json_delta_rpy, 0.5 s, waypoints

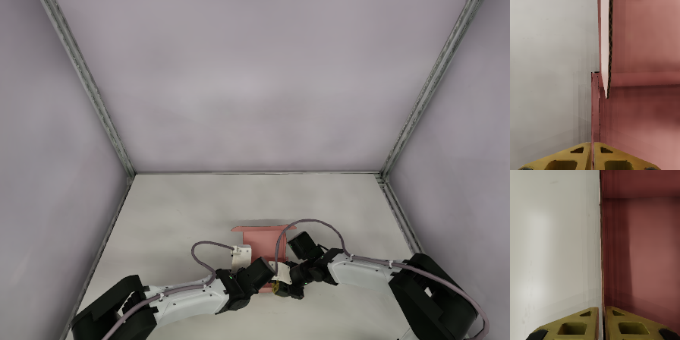R 225 -30 37, -4 63 -78, 100 1 -4, 1. L 265 74 60, 63 0 -78, -1 -100 -1, 0. Camera -73 42 861, 70 -2 -71, -1 -100 1

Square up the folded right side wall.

{"right": {"position": {"x": 0.1, "y": 0.2, "z": 0.2}, "grip": 0.00}, "left": {"position": {"x": 0.0, "y": 0.5, "z": -5.9}, "rotation": {"roll": -0.2, "pitch": -0.1, "yaw": -0.1}}}
